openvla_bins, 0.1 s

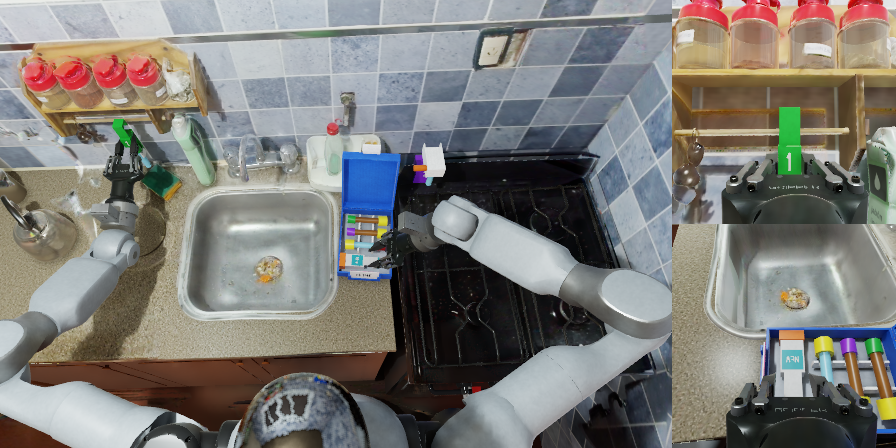R 91 88 1161, -55 32 77, 8 -90 42, 40. L -529 -221 1133, -3 -96 28, 100 -3 0, 26. Camera 1143, -2 -43 -90

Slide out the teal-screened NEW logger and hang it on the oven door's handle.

127 128 129 128 128 128 104 128 127 129 128 128 128 0
